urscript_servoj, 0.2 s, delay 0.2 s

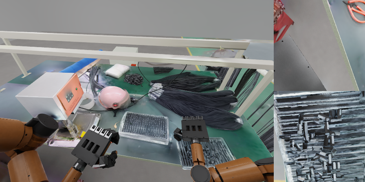R joints 114 -85 8 69 -55 -107 -80, 532 -324 75, 10 -10 -99, -66 74 -14, 23, tips -95 -80 143, -91 -106 143, -63 -118 139, -38 -90 42, -19 -109 35. L joints -123 -91 20 99 73 -111 85, 397 115 159, 17 -37 -92, 98 17 11, 41, tips -94 77 146, -98 118 149, -73 135 148, -37 90 43, -18 109 35. Torso joints 583. Base. Head 0 39. Camera 95 -1 787, 78 0 -63, 0 -100 0
servoj([1.9874, -1.4799, 0.1429, 1.2079, -0.9570, -1.8642, -1.3883]) # right
rq_move(216) # right
set_thumb([-0.095, -0.080, 0.143]) # right
set_index([-0.091, -0.106, 0.143]) # right
set_middle([-0.063, -0.118, 0.139]) # right
set_ring([-0.038, -0.090, 0.042]) # right
set_little([-0.019, -0.109, 0.035]) # right
servoj([-2.1494, -1.5863, 0.3446, 1.7208, 1.2667, -1.9366, 1.4837]) # left
rq_move(186) # left
set_thumb([-0.094, 0.077, 0.146]) # left
set_index([-0.098, 0.118, 0.149]) # left
set_middle([-0.073, 0.135, 0.148]) # left
set_ring([-0.037, 0.090, 0.043]) # left
set_little([-0.018, 0.109, 0.035]) # left
set_torso([0.583])
set_base([0.000, 0.000, 0.0000])
set_head([0.0003, 0.6847])

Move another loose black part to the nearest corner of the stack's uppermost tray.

servoj([2.0080, -1.4831, 0.1209, 1.2106, -0.9609, -1.8209, -1.3982]) # right
rq_move(218) # right
set_index([-0.091, -0.107, 0.143]) # right
set_ring([-0.038, -0.091, 0.042]) # right
rq_move(188) # left
set_thumb([-0.095, 0.077, 0.146]) # left
set_ring([-0.037, 0.091, 0.043]) # left
set_base([0.000, 0.000, 0.0002])
